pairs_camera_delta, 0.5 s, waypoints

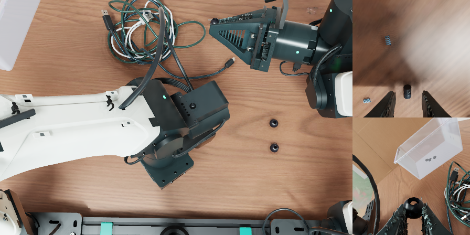R 63 -133 569, -96 -24 14, 25 -55 80, 14. L -26 78 668, 0 34 94, 58 76 -27, 26. Camera 685, -1 -32 -95

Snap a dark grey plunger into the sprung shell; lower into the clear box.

R: position x=+0 y=+0 z=+0 rotation rx=-0.1 ry=+0.0 rz=+0.0 grip=-7 | L: position x=+4 y=+0 z=+14 rotation rx=+0.6 ry=-0.3 rz=+0.4
